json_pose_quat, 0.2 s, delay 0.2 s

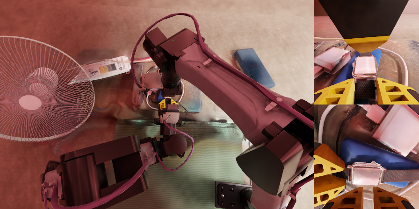R 346 -8 61, 3 2 -100, 98 17 4, 6. L 306 -12 26, 99 7 -9, 7 -100 -2, 20. Camera 153 1 544, 26 5 -96, 11 -99 -3
{"right": {"position": [0.346, -0.008, 0.061], "rotation": [0.006, 0.643, 0.765, 0.018], "gripper": 0.006}, "left": {"position": [0.306, -0.012, 0.026], "rotation": [0.030, -0.738, -0.021, -0.674], "gripper": 0.020}}

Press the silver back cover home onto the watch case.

{"right": {"position": [0.347, -0.014, 0.070], "rotation": [-0.015, 0.662, 0.749, 0.021], "gripper": 0.005}, "left": {"gripper": 0.009}}
